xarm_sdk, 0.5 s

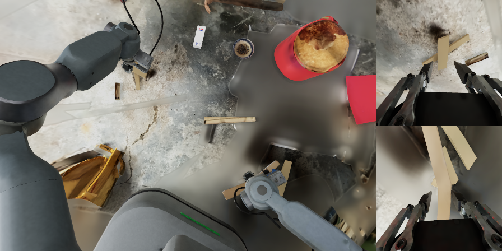R 249 -141 84, -2 -20 -98, -55 -82 18, 49. L 455 538 89, 1 17 -98, -100 2 0, 52. Camera 295 184 1011, 5 2 -100, 47 -88 0
right.set_servo_cartesian([248.8, -140.7, 83.6, 169.8, -5.3, -32.8])
right.set_gripper_position(414)
left.set_servo_cartesian([455.3, 538.3, 88.6, -179.8, 10.0, -91.3])
left.set_gripper_position(432)

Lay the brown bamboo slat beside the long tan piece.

right.set_servo_cartesian([320.6, -52.9, 67.7, 177.3, -3.5, -49.7])
right.set_gripper_position(63)
left.set_servo_cartesian([454.7, 538.4, 88.2, -179.8, 10.0, -91.4])
